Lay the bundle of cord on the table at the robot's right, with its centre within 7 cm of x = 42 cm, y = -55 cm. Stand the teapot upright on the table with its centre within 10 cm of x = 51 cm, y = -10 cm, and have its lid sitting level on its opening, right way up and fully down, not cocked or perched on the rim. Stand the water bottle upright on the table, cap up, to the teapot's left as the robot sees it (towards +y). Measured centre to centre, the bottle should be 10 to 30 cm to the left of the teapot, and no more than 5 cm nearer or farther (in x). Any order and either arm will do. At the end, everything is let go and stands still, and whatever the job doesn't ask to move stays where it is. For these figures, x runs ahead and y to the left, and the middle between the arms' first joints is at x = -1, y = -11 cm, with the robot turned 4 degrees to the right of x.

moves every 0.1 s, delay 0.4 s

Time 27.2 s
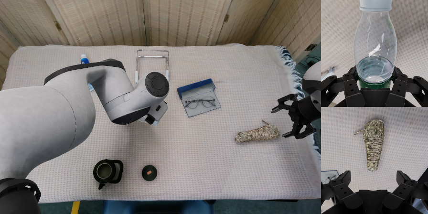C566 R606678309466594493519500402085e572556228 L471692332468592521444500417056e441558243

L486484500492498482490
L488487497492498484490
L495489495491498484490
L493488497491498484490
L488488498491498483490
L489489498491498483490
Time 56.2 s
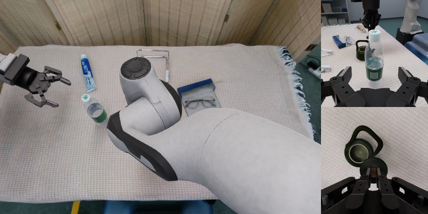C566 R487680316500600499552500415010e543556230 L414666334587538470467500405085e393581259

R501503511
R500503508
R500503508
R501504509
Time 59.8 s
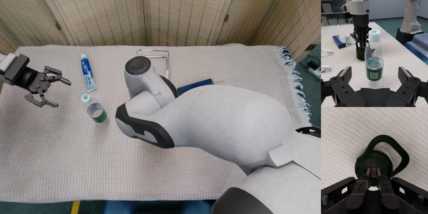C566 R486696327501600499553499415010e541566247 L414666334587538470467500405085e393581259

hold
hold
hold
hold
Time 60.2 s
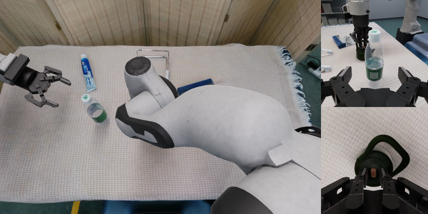C566 R486696327501600499553499415024e541566247 L414666334587538470467500405085e393581259

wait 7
R500483500500500500508
R500467500500500500508
R500452499500500500531
R500452498499500500526
R500454499499500500540
R500453500499500501540
R499472499499499501531
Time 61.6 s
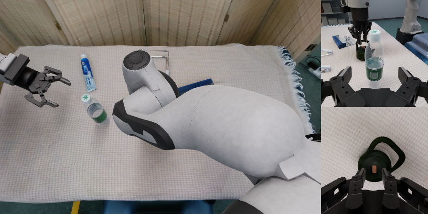C566 R487686328501600500552500415034e542563243 L414666334587538470467500405085e393581259

R500494499499499500521
R500508500499500500512
R500503502
R500498501
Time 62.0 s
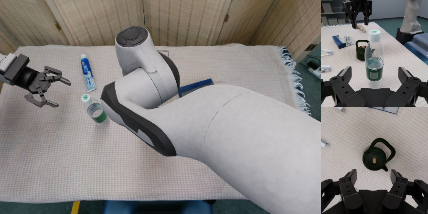C566 R486667328501600500552500415068e543558234 L414666334587538470467500405085e393581259

hold
hold
hold
hold
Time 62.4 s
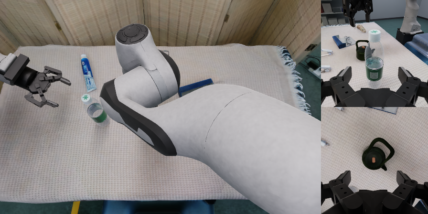C566 R487667328501600500552499415085e543558233 L414666334587538470467500405085e393581259

hold
hold
hold
hold
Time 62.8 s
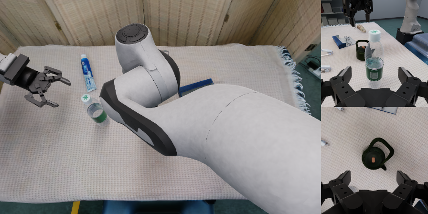C566 R487667327501600499552499415085e543558233 L414666334587538470467500405085e393581259

hold
hold
hold
hold
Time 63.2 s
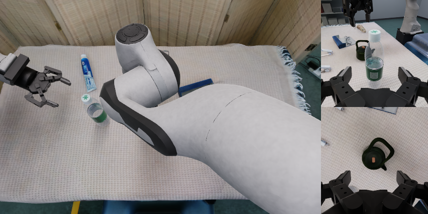C566 R487667327501600499553499415085e543558233 L414666334587538470467500405085e393581259

hold
hold
hold
hold
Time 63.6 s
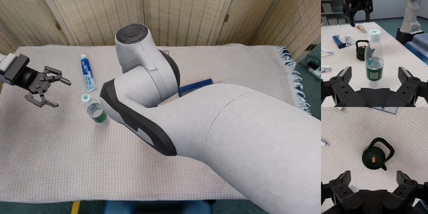C566 R487667327501600499553499415085e543558233 L414666334587538470467500405085e393581259

hold
hold
hold
hold
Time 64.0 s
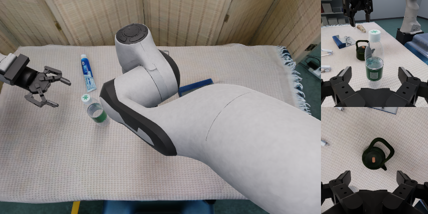C566 R487667327501600499553499415085e543558233 L414666334587538470467500405085e393581259

done
